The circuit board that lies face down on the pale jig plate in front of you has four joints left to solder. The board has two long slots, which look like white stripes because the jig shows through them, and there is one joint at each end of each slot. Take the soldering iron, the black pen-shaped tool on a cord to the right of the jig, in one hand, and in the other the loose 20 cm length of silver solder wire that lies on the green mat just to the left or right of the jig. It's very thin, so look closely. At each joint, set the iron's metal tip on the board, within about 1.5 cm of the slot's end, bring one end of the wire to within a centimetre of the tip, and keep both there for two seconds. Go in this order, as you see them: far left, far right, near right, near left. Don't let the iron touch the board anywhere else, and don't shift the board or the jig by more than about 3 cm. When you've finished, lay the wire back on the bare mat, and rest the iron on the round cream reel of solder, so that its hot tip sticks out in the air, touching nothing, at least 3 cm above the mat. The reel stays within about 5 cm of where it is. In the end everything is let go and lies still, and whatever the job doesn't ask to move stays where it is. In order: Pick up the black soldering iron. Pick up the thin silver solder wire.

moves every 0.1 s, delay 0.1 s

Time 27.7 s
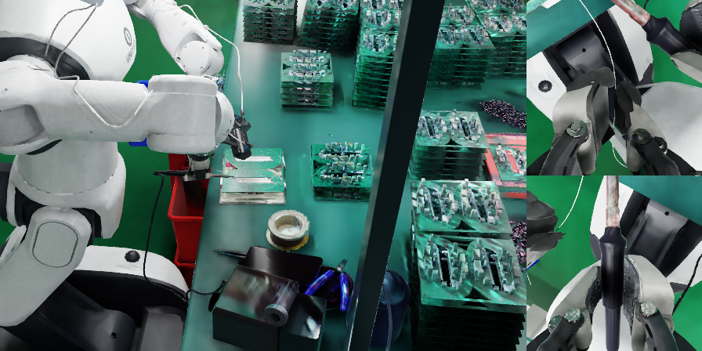C540 R459725519483591537526540412017e471621431 L458727531494583445466447422001e419658630

R500503500 L499504497
R501503501 L500504497
R502502501 L500504498
R501501501 L500502499
Re500505498
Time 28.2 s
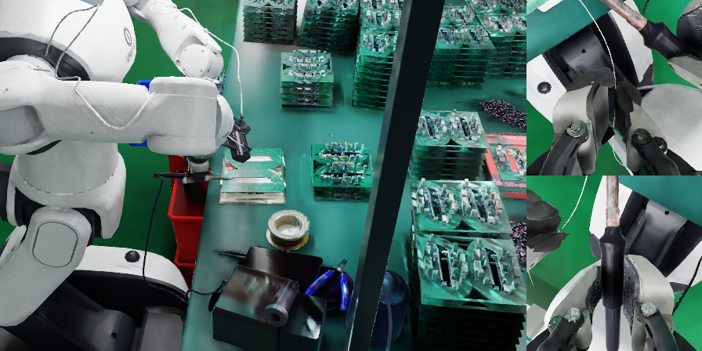C540 R459726519483591537526540412017e471622431 L458729530494583445466446422001e419660629

R501501501
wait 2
R502500501
R502500501
R502500501
hold
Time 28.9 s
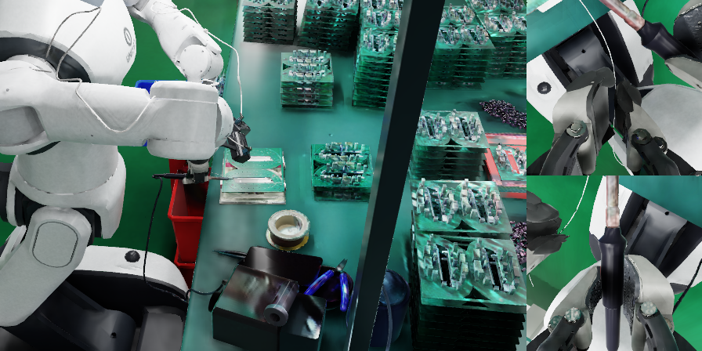C540 R459727519483591537526540412017e471624431 L458729530494583445466446423001e419660629

hold
hold
hold
R500501500
hold
hold
R500501500
hold
hold
hold
hold
hold
hold
hold
hold
hold
R500501500
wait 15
R500495501 L500495504
R500490503500499501490 L500490507
R498486514 L500489517
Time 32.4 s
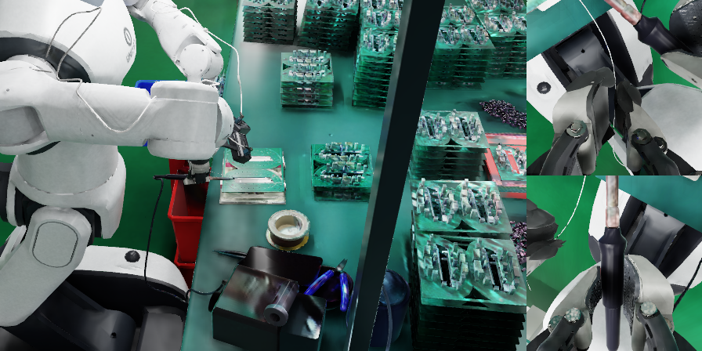C540 R459727519483591537526540412017e471624432 L458728530494583445466446423001e419658630

R498486523500499502490 L500490524
R498490531 L500494533
R498493533500499502490 L500497534
R496496524500499503490 L500500525
R497498520e502511513 L500502520
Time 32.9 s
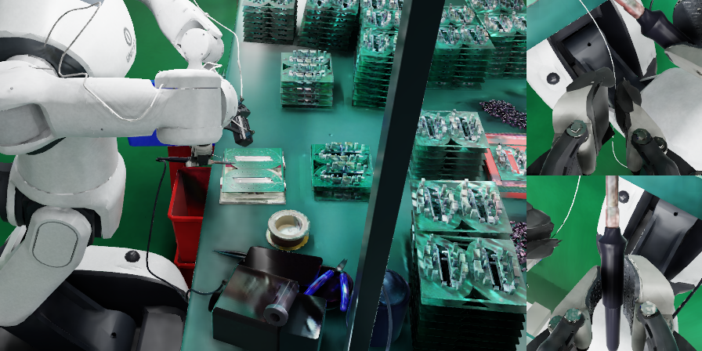C540 R460723530482591536526540412017e472623439 L458724541494583444466446423001e415647635

R497500518500499502490e501512513 L500503518
R495500519 L500504520
R496500512 L500502513
R497501509 L500504510
R497502509500499502490 L500504507
